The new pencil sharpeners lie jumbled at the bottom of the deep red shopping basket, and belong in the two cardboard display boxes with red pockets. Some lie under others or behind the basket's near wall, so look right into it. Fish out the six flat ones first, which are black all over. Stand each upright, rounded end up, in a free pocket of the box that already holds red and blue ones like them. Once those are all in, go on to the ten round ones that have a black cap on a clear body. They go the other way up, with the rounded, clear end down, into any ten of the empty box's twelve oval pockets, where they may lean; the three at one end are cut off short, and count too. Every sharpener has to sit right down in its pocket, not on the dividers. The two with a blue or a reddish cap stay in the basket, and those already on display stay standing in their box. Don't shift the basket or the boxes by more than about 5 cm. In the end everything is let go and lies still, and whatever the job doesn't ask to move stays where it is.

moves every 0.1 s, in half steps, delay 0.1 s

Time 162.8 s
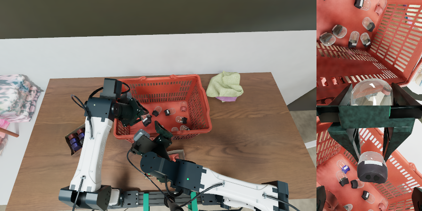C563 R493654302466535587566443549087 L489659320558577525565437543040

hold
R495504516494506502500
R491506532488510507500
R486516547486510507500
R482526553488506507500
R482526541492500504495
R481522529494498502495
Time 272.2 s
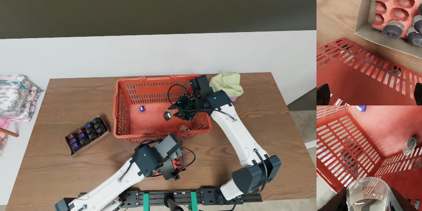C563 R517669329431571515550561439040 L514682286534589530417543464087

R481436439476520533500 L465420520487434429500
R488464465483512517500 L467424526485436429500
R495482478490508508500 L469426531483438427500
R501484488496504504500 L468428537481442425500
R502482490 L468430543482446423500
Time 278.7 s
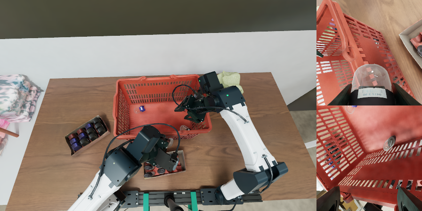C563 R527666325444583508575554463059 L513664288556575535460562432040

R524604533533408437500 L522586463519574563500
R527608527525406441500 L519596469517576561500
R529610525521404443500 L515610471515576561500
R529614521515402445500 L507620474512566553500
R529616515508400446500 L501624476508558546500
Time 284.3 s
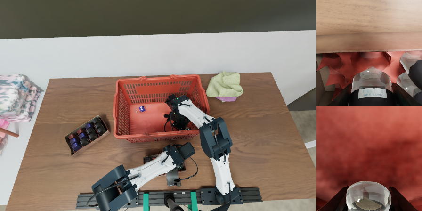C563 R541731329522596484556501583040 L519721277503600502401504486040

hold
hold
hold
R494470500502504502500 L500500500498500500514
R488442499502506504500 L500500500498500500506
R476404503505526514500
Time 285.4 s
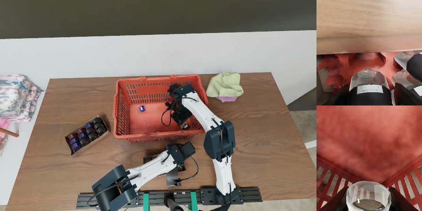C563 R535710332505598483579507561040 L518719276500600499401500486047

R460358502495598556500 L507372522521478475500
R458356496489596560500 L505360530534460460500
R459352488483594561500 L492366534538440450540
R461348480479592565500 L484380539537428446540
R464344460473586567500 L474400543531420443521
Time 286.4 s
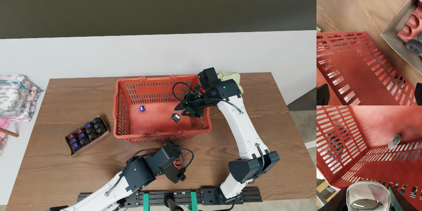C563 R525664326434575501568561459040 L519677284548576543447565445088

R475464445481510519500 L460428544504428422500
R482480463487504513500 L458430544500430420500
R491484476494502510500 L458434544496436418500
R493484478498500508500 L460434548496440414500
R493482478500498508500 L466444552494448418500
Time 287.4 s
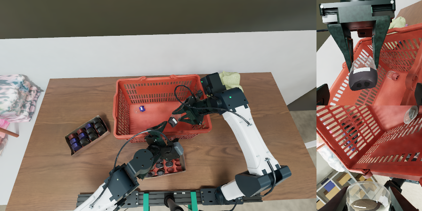C563 R521657318426567500557563448040 L517652301559519578553565445088

L479502515498488494500
L477500513500488496500
L477502511500488496500
L479502511500490496500
L482500509500490498500
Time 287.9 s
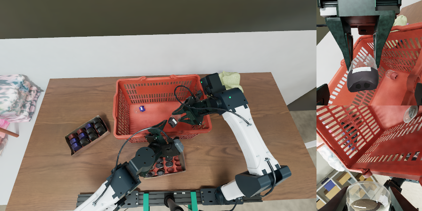C563 R521657318426567500557563448040 L516653302558519579555563445088

L486494505500494498500
L492494502
L496496500
hold
hold
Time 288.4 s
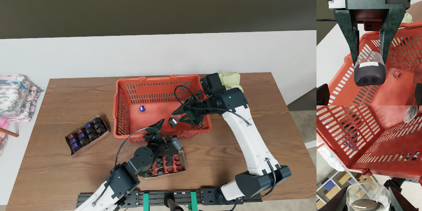C563 R521657318426567500557563448040 L514652303555518581557563447088

hold
L507502512500498498500
L515502525500494496500
L524508539498494496500
L530514547
L526504541500498498495
L522492533502500496495
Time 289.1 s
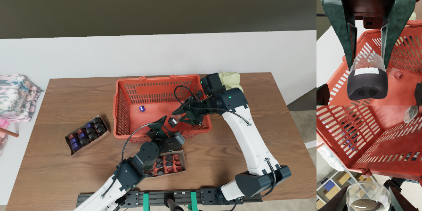C563 R521657318426567500558563448040 L517656309552519583559562448087

L517478517504502494490
L514474509504504494490
L512472505504504494490
L512472505504504494490
L512474503504504496490
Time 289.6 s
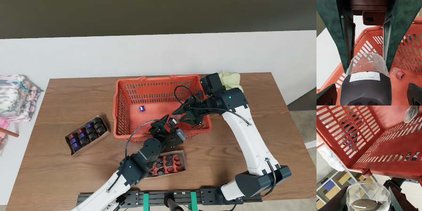C563 R521657318426567500558563448040 L518657312551519584560562449070

L512474503504504496490
L510480502502504496490
L508490500500504498490
L506498500500502500490
L502500498500502500490
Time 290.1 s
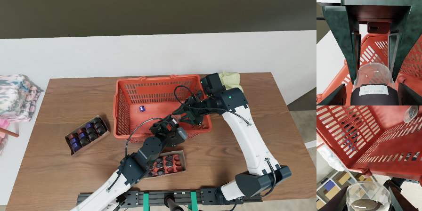C563 R521657318426567500558563448040 L519654313552517583561561449052

L502500498500500500490
L500500498500500500490
L500498500500500500490
L498498500500500500490
L498498500500500500495
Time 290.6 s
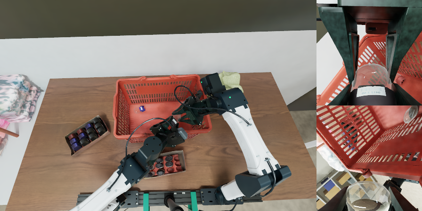C563 R521657318426567500558563448040 L520654313553517583560561449040

L498498500500500500495
L498498500500500500495
L498498500500500500505
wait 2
R500500500500500500519
R500500500500500500519
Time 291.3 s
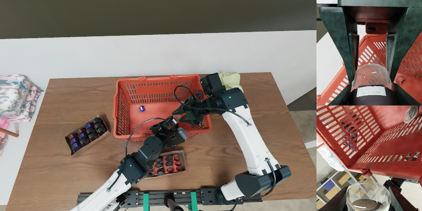C563 R521657318426567500558563448044 L520654313553517583560561449040

R500500500500500500511
hold
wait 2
R526476503 L491502472490500496500
R550452504 L481502443480502491500
R507478528498496500500 L484502417457502478500
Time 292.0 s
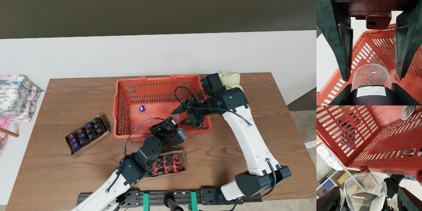C563 R523656315427568498559561447059 L518656311553522582560560446040

R451526556494492498500 L496506406435502467500
R430560549482492495500 L510518412420494462500
R434560539482496495500 L518526419412486460500
R467528526492502498500 L523538425408476462500
R485504517 L525552431403470468500
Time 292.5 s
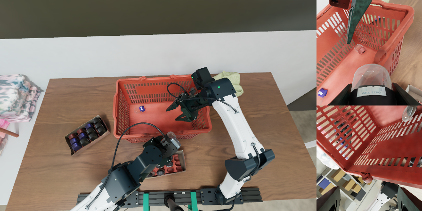C563 R516661321429570490563556446059 L514660293554551567567523429040

R495498514 L527566437403460474500
R495500514 L527572439405452480500
R495500514 L525578443408444488500
R495500514 L523582445412438496500
R495504512 L520588449420430502500
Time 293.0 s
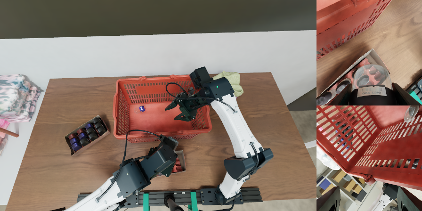C563 R515660322429570491562557446059 L516674281543581540585478452040

R498506508 L520594449424426508500
R498506504 L516602455435432511500
L514606461447438514500
L505598468465458512500
L499594474477474511500
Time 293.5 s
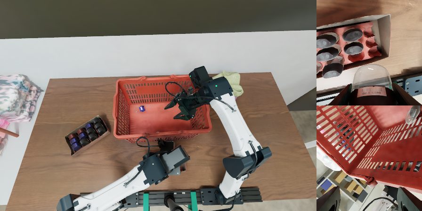C563 R515661323429570491562556445059 L519691274527595517596473501040

L495566480488486509500
L493544484492494510500
L495534486494498508500
L495532488496502508500
L493532488496502508500
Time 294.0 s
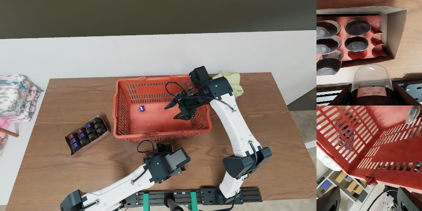C563 R515661323429570491562556445059 L519697273525596513596474512040

L493532488496502510500
L494526490498502508500
L498514494
L498506498
hold
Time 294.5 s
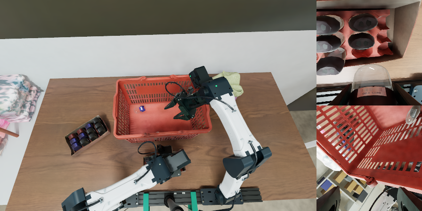C563 R515661323429570491562556445059 L518701271522597511597477512040

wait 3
L500504504502502502500
L500508510504504506500
L500522510502502510500
L500530510499502512500
L502540510499502514500
L502548510497504518500
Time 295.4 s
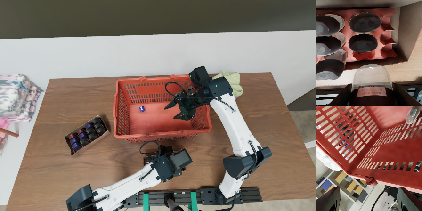C563 R515661323429570491562556445059 L519706271517598509598482512040

L500550508497504518500
L500546508497504516500
L500534508499504512500
L498530508499504512500
L498526508500504510500
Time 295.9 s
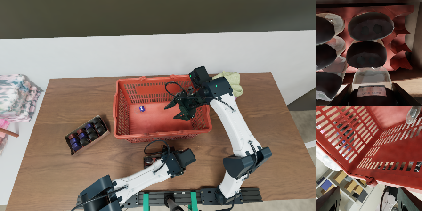C563 R515661323429570491562556445059 L520714272508600504599492513040

L500524508502504508500
L500524508502504508500
L500524508502504508500
L498522508502504508500
L498516508502504506500
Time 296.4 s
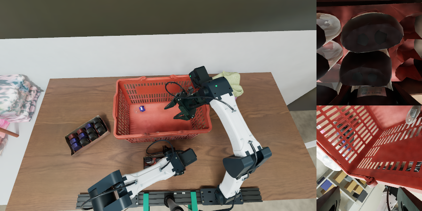C563 R515661323429570491562556445059 L520720272503600501599497513040

L496508506502504504500
L496504506
L496502506
L496502506
L496502506
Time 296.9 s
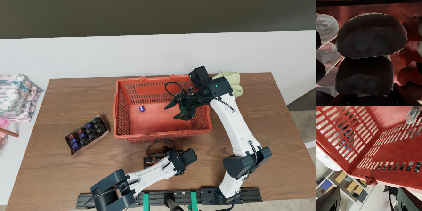C563 R515661323429570491562556445059 L520721272502600501599498513040

L496500506
L498500506
L498500504
hold
hold
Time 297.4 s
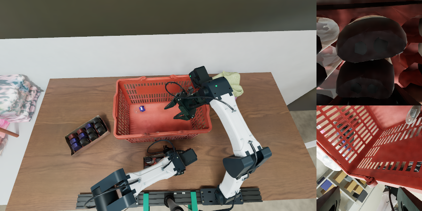C563 R515661323429570491562556445059 L520721272501600502599499511040

hold
hold
L500498500500498500514
L502498500500498500506
L502498500
L502498502
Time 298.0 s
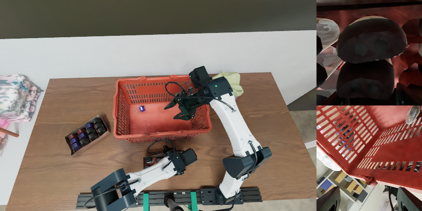C563 R515661323429570491562556445059 L520721272501600502599499511048

hold
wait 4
L502474502
L502450502
R492528510492502490495 L506414502502502496500
R485558519487502481495 L508388502504502492500
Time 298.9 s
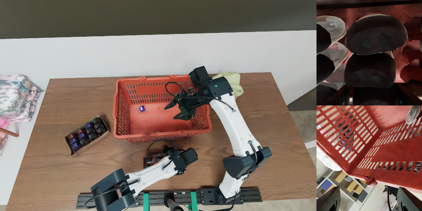C563 R515661323429570491562556445058 L519718272498600500599502511047

R473604531478504467490 L496358498505512478500
R468636539472506457490 L482342493503522468500
R469640531474506451490 L464336494502530458526
R475630521480506451490 L458340500498534450526
R484612501486504451493 L449352522498528446513
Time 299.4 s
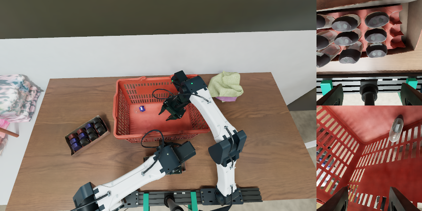C563 R508684327446582478573532440041 L513691272508600502600492505066

R489600487490504453500 L450362538499522442500
R493598482494504458500 L451376562507516436500
R497604482494504464500 L457386572513514433500
R506600490493504472500 L458398584523516433500
R512592497493506480500 L462404590533520431500
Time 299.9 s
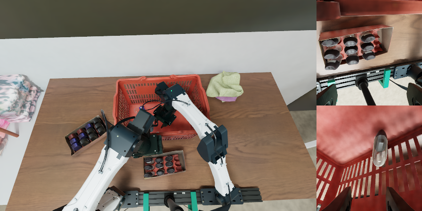C563 R503703323468591473580511441036 L498667288540591506591460508072

R514560503497506486500 L467418601545524434500
R512534501496506490500 L469426607553528436500
R508520502496504492500 L475430601561532443500
R506516502496504494500 L478432595564534449500
R504514502496504494500 L489440570556530459500
